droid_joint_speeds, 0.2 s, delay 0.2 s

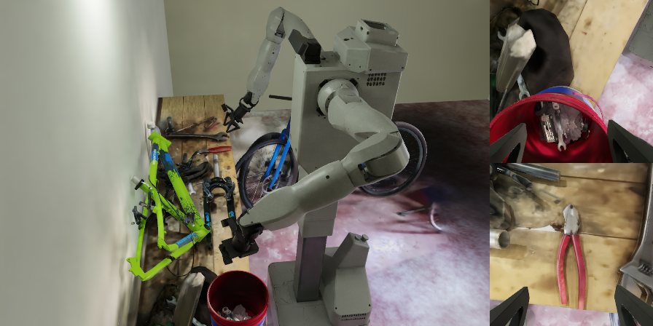R joints 30 -112 30 117 -99 16 -14, 396 -497 149, 66 6 -75, 10 -100 1, 72. L joints 5 105 -34 -97 40 7 51, 453 580 269, 20 -29 -94, -92 -40 -7, 69. Camera 534 1576 1332, -9 -82 -56, -99 11 0

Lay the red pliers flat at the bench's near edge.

done
